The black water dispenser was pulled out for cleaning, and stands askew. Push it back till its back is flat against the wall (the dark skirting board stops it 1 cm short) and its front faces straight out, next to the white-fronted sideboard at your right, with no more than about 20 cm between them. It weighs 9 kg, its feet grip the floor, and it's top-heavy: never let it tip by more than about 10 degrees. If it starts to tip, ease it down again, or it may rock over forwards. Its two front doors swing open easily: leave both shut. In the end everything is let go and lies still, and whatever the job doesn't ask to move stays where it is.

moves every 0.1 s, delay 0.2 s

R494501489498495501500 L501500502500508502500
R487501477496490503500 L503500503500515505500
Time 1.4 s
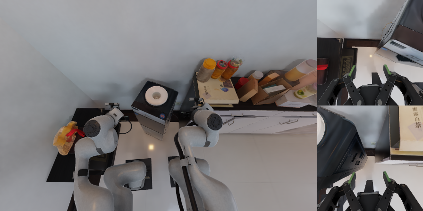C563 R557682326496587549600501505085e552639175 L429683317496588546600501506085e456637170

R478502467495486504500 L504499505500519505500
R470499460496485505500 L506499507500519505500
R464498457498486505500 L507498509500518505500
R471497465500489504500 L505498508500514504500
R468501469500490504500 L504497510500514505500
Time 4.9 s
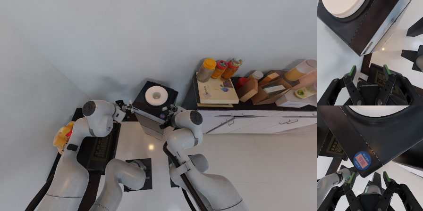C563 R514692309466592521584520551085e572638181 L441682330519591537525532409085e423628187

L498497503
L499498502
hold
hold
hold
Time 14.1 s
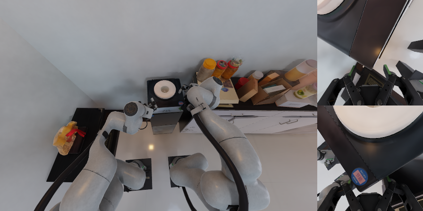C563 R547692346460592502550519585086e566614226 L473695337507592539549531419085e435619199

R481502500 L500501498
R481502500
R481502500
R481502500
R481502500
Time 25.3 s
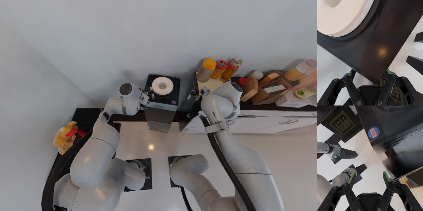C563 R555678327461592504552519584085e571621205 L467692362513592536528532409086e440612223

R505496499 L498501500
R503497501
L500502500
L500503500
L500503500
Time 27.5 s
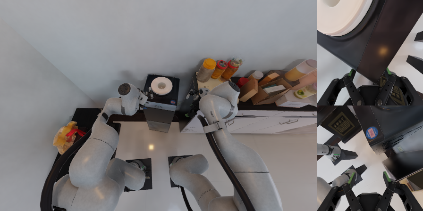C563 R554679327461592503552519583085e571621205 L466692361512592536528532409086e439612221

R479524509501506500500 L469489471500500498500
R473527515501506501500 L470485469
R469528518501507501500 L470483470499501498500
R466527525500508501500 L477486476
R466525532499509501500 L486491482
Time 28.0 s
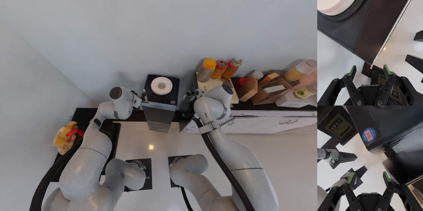C563 R548686331461592507556518581085e571620207 L456689354513592537532532410086e436614214

R472520531499508501500 L493496488
R476516533499508500500 L496499491
R479512535499509500500 L496500493
R483508532499509501500 L496499493
R487504529499509501500 L496498494
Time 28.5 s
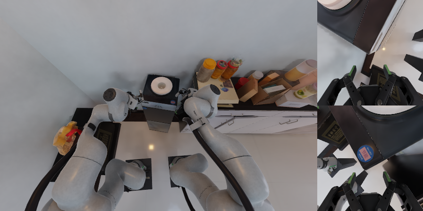C563 R538691340461591511563518576085e569618213 L453688351514592537532531411086e434615209

R490503525498507500500 L496498495
R491503523499505500500 L498498497
R491503521499503500500 L499499498
R492504520500503500500
R492505518500503500500
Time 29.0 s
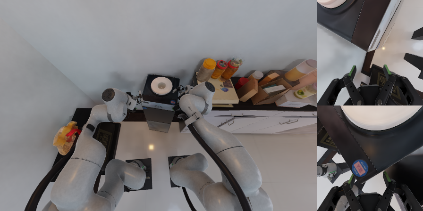C563 R534691346461591513567518572085e567616218 L452687350514592536530531410086e434616208

R492505517500503500500
R491505515
R491504514
R491504515
R490504516
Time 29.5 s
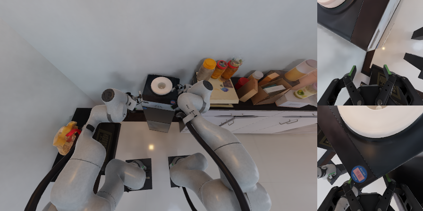C563 R532691348462591513567517572085e566615220 L452687350514592536530531410086e434616207

R486503517501502500500
R482503518
R478500519
R474498521
R471496522
R469494523
R469493523
R469491523
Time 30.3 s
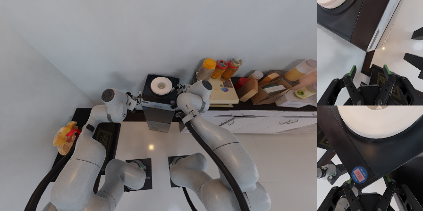C563 R531690349462592513567517572086e566615221 L452687350514592536530531410086e434616207

R470490524
R470489524502502500500
R471488524
R473489524
R475490524502502501500
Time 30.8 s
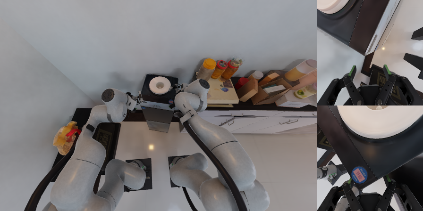C563 R528689349463592513567517572086e565614222 L452687350514592536530531410086e434616207

R478490523502502501500
R479491523502502501500
R480491523503502501500
R480491523503502502500
R480491523503502502500
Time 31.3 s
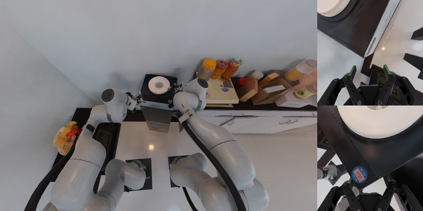C563 R527689349464592512567517572086e564614222 L452687350514592536530531410086e434616207

R480491523503502502500
R480490526503502501500
R480489529503503501500
R482488531503503500500
R483488533503502500500
R486488536504502500500
R488489538504501501500
R490489541504499501500
R493489544505498501500
R494489548505495501500
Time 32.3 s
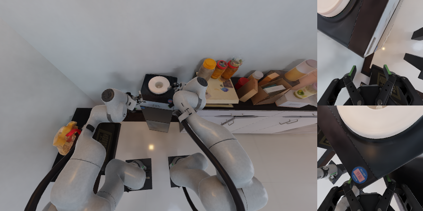C563 R528689350465593510567517573086e563614225 L452687350515592536530531410086e434616207

R495489550505494501500
R495488554505493501500
R494488557505491501500
R493489557505491502500
R491490556505492503500
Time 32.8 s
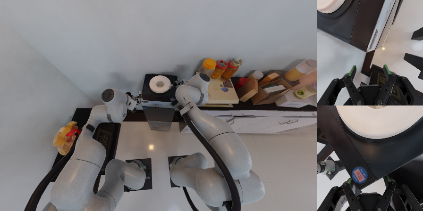C563 R534689355466594506559517579086e562613231 L452687350515592536530531410086e434616207

R489490552505493503500
R486491549504494504500
R483492546504496504500
R481492544504497504500
R480495535504500505500 L515504500500496500500
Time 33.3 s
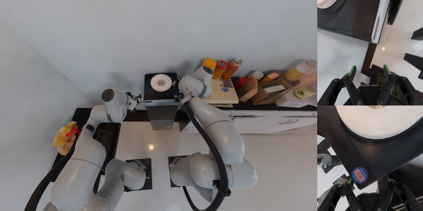C563 R540688363465594502550517585086e558612241 L452687350514592536530531410086e434616208

R481498528505502505500 L529507499500493500500
R479499524505502505500 L531508498500492500500
R480502521505503505500 L536513500500491500500
R480504519505504506500 L535517503500490500500
R480505518505504506500 L533518505500490500500
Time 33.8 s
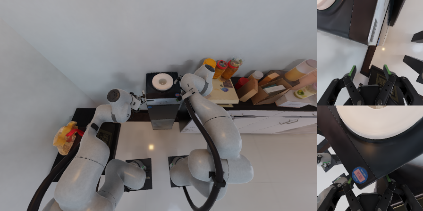C563 R543689364465594501550518584086e557612244 L460689350513592537535531412086e436615209

R478506517505504506500 L526516504500491500500
R478507516506505505500 L519515506500491501500
R477507515506505505500 L513513507500491501500
R476507515506505505500 L509511508500492501500
R474506515505504504500 L504508507500493502500
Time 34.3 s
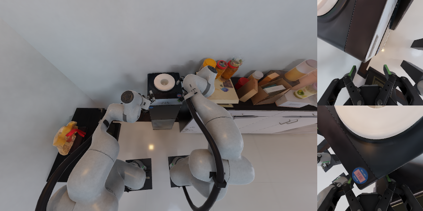C563 R546690363464593502552518584086e558612243 L472694353511592538543530415086e440613214

R478506515505504504500 L498504505500495502500
R480506515504503504500 L495500503501496502500
R482505515504503504500 L493498502501496502500
R484505514504503503500 L493497501501496502500
R487505513503503503500 L493498501501497502500
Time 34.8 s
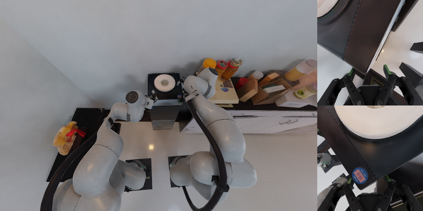C563 R546690362463593503552518584086e559612241 L475697354510592538546529416086e442613217

R489505512503502503500 L494498501501498503500
R489505512503502503500 L495498500
R489505512503502503500 L497499500
R489505512503502503500
R489505512503502503500
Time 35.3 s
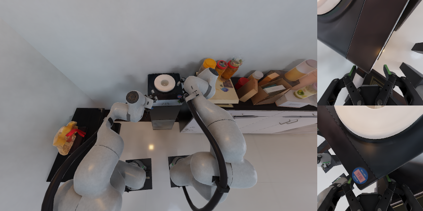C563 R546690362463593503552518584086e559612241 L473696355507592539548531418086e442613217

R489505512503502503500
R489505512503502503500
R489505512503502503500
R489505512503502503500
R489505512503502503500
R495503502503502503500 L510497509
R500500492503502503500 L520494519500499500500
R501500491503502503500 L521494520
R507495479503502503500 L519497520
R513490469502502503500 L514500517
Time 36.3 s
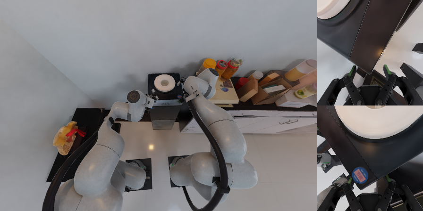C563 R546690361462593504552518584085e560612239 L476694357507591541548533419086e443612218

R518488462 L510500514
R519483457500501501500 L508499512
R518480455 L508497510
R516479457 L508497509
R512481463499500500500 L509495510500500499500
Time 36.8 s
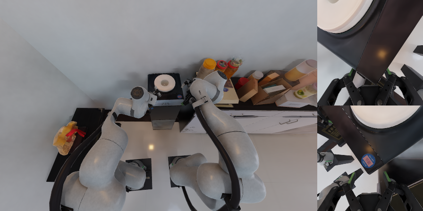C563 R552683351460591505552518584085e564613229 L479693361507591540548532419086e445612222

R510484468 L511494512
R506492479 L513492513
R503499488 L514491514
R500505493 L516491515502501498500
R500507496498501498500 L517491515502501498500
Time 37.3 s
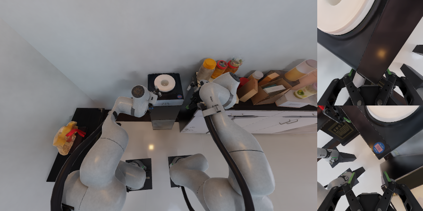C563 R556675341458591505550519584085e568616219 L480692361506592539548532418086e445612223

R500508496498501498500 L520492516502501498500
R501506497 L523492516502501497500
R502504498 L527492516503502497500
R502502500 L530492517503502497500
L534491517503502497500
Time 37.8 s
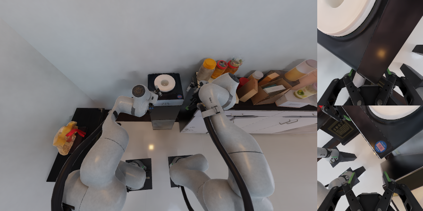C563 R556677340459591504551519584085e567616218 L480692361506592539548532418086e446612223

L537490518503502497500
L541489519503502498500
L544488519504503498500
L545487522504503498500
L544487525505504497500
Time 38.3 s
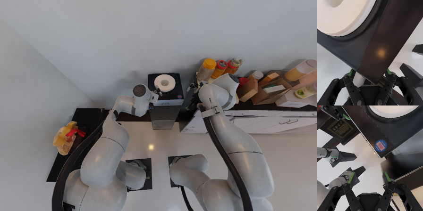C563 R556677340459591504551519584085e567616218 L481691361504592538548532418086e446612224

L540488527505505497500
L535489529505506497500
L531490531505507497500
L529490534505508497500
L527490536505509497500
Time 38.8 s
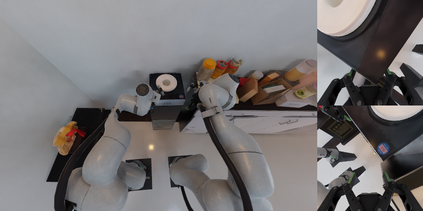C563 R556677340459591504551519584085e567616218 L484690362504592538547532418086e447611225

L526490538505510496500
L526490538505510496500
L528490537505510495500
L527493532505508494500
L526496526505505493500
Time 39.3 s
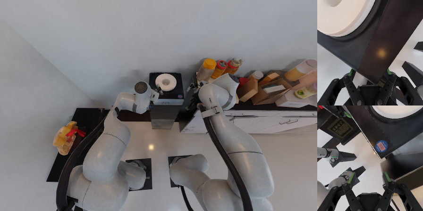C563 R556677340459591504551519584085e567616218 L480690365504592538542533416086e447611227

L523500522505504493500
L521503520505503492500
L524502519505503492500
L525503517505503493500
L523505515505502494500
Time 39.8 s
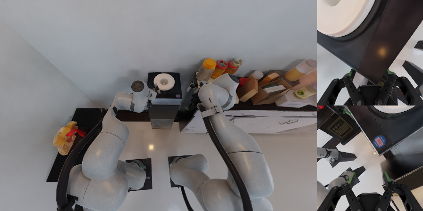C563 R556677340460591504552519583085e567615218 L477691366505593537543532415086e447611228

L522505515505502494500
L520505513505502494500
L517505512505501494500
L516505511504501494500
L513505510504501494500
L511505509503501495500
L510504509503501495500
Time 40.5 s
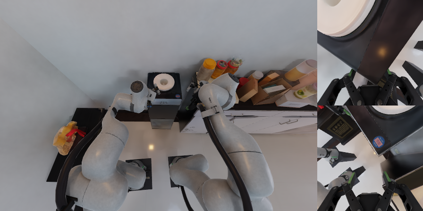C563 R556677340460591504551519584085e567615218 L477692366505593537543531415086e446611227

L510504510503501495500
L510504510503501495500
L510504510503501495500
L510504510503501495500
L510504510503501495500
L510504510503501495500
L510504510503501495500
L510504510503501495500
L501503500503501495500
L492501490503501495500
L485496478503501495500
L479491466502502496500
L476486455502502496500
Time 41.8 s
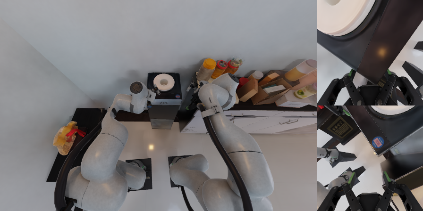C563 R556677340460591504551519584085e567615219 L475692365506592538544532416086e445612224

L483487459501502497500
L484480448500503497500
L484474439499503498500
L487473442499503498500
L490475447500503498500
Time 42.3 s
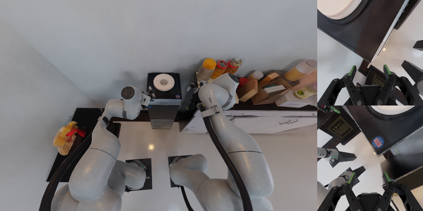C563 R556677340460591504551519584085e567615219 L468686353507592539545532417086e441614212

L495485462500503498500
L498496476500503499500
L501503486500503499500
L501506491
L501506493
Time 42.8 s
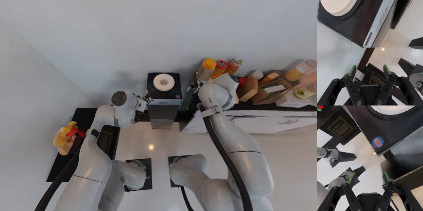C563 R556677340460591504551519584085e567615219 L465678342508592539546532417086e437618198

L501504493
L501502494
L502500495
L502499496
L502499497
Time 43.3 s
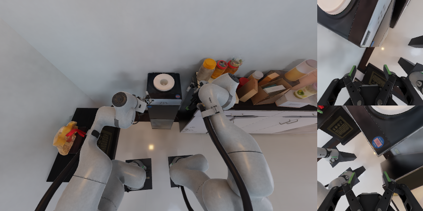C563 R556677340460591504551519584085e567615219 L465679340508592538544531416086e437619198

L502499499
hold
hold
L501500502
L500500502
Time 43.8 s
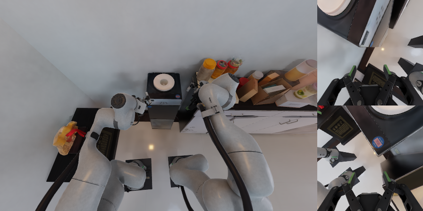C563 R556677340460591504551519584085e567615219 L465679339509592539544531416086e437619196

L500500502
L500500502
L500501502
hold
hold
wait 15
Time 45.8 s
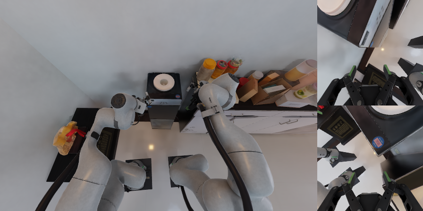C563 R556677340460591504551519584085e567615219 L465680340510592539544531416086e437619197

done
